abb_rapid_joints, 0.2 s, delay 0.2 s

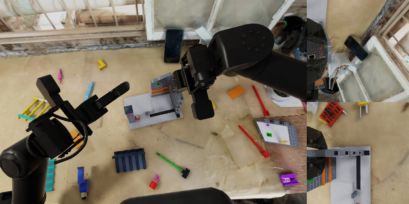R joints -94 -43 85 -103 16 -38 81, 461 -97 142, 26 5 -97, -17 99 1, 14. L joints -9 33 4 -140 132 35 66, 436 89 234, 70 -59 -41, -7 -62 78, 30. Camera 164 16 718, 40 -3 -91, -7 -100 0
T_ROB_R: MoveAbsJ [-94.0,-42.7,85.4,-103.2,16.1,-38.4,81.4], vmax, fine, tool0;
T_ROB_R: g_MoveTo 14.1;
T_ROB_L: MoveAbsJ [-9.0,32.6,4.0,-140.3,131.9,34.6,65.6], vmax, fine, tool0;
T_ROB_L: g_MoveTo 29.9;

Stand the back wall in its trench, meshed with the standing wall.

T_ROB_R: MoveAbsJ [-94.1,-41.3,85.5,-100.5,17.1,-39.5,80.6], vmax, fine, tool0;
T_ROB_R: g_MoveTo 0.0;
T_ROB_L: g_MoveTo 30.4;
